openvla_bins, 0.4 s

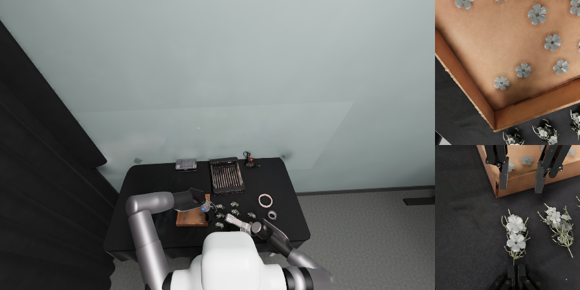R 54 526 1211, -68 23 69, 38 -70 60, 3. L -25 463 1191, 25 71 65, 41 -69 59, 30. Camera 1277, -1 -65 -76

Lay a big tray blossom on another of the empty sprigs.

128 128 128 128 128 128 62 117 125 127 128 124 123 126
